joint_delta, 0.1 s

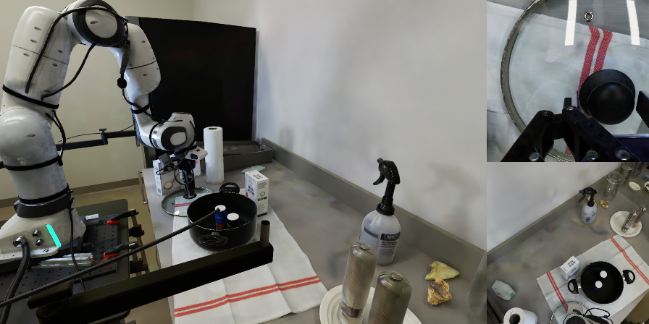R joints 12 23 6 -142 -15 164 32, 433 164 54, 0 -1 -100, 0 100 -1, 60. Camera 258 -797 564, 38 85 -36, 91 -41 0

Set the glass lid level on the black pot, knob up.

R502512498508498504502459
